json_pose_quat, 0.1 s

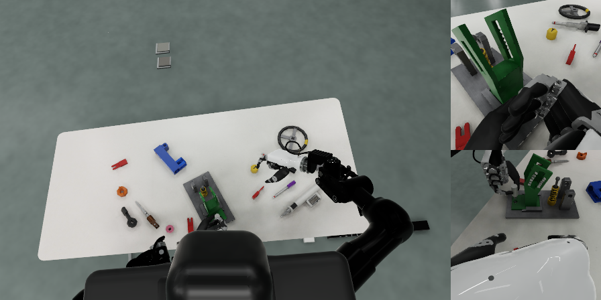R 394 -172 170, -34 74 -58, 91 42 0, 54, tips -36 108 225, -28 177 203, -40 120 159, -60 125 150, -80 130 142. L 278 1 60, 77 -28 -57, -35 -94 0, 17, tips 36 128 221, 32 162 207, 41 123 159, 61 128 151, 82 135 145. Camera 22 -29 1224, 41 -1 -91, -6 -100 -2
{"right": {"position": [0.394, -0.172, 0.170], "rotation": [0.385, -0.477, -0.750, -0.246], "gripper": 0.054, "thumb": [-0.036, 0.108, 0.225], "index": [-0.028, 0.177, 0.203], "middle": [-0.040, 0.120, 0.159], "ring": [-0.060, 0.125, 0.150], "little": [-0.080, 0.130, 0.142]}, "left": {"position": [0.278, 0.001, 0.060], "rotation": [0.080, 0.872, -0.157, 0.458], "gripper": 0.017, "thumb": [0.036, 0.128, 0.221], "index": [0.032, 0.162, 0.207], "middle": [0.041, 0.123, 0.159], "ring": [0.061, 0.128, 0.151], "little": [0.082, 0.135, 0.145]}}

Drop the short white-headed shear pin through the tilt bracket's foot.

{"right": {"gripper": 0.058, "thumb": [-0.036, 0.108, 0.224], "index": [-0.028, 0.176, 0.203]}, "left": {"position": [0.277, 0.001, 0.058], "rotation": [0.080, 0.872, -0.157, 0.456], "gripper": 0.000, "thumb": [0.036, 0.127, 0.221]}}
